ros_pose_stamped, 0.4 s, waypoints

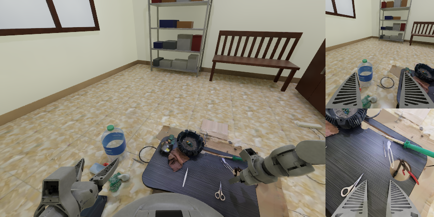R 397 -360 54, 31 5 -95, 20 -98 1, 57. L 341 254 294, 94 -1 -34, 0 -100 3, 119. Base. Camera 37 26 727, 84 -1 -55, -1 -100 1
right_pose: {position: {x: 0.3965, y: -0.3600, z: 0.0542}, orientation: {x: -0.982, y: -0.101, z: -0.161, w: 0.011}}
right_gripper: {position: 0.0571}
left_pose: {position: {x: 0.3406, y: 0.2537, z: 0.2944}, orientation: {x: 0.817, y: 0.010, z: 0.576, w: 0.013}}
left_gripper: {position: 0.1190}
base: {forward: 0.0000, left: 0.0000, turn_left: 0.000}

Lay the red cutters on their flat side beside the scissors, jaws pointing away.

right_pose: {position: {x: 0.4288, y: -0.4074, z: 0.0588}, orientation: {x: -0.948, y: -0.229, z: -0.217, w: 0.046}}
right_gripper: {position: 0.0589}
left_pose: {position: {x: 0.3406, y: 0.2537, z: 0.2943}, orientation: {x: 0.817, y: 0.010, z: 0.576, w: 0.013}}
